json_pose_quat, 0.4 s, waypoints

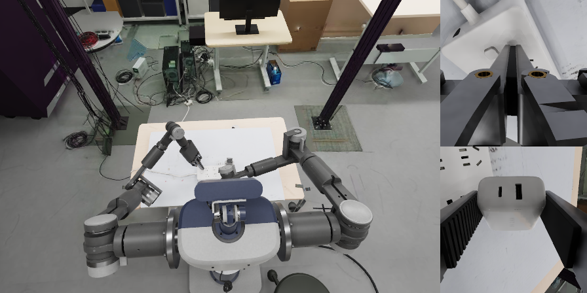R 451 -50 89, 70 -5 -71, 70 -13 70, 48. L 466 104 48, -21 -37 -91, 87 -49 -1, 0. Camera -159 29 1236, 54 -3 -84, -6 -100 -1
{"right": {"position": [0.451, -0.050, 0.089], "rotation": [0.268, 0.700, 0.604, 0.269], "gripper": 0.048}, "left": {"position": [0.466, 0.104, 0.048], "rotation": [0.108, 0.843, 0.493, -0.189], "gripper": 0.000}}

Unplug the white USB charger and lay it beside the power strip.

{"right": {"position": [0.473, -0.099, 0.082], "rotation": [0.365, 0.405, 0.827, 0.136], "gripper": 0.004}, "left": {"position": [0.465, 0.135, 0.101], "rotation": [0.109, 0.841, 0.494, -0.190], "gripper": 0.055}}
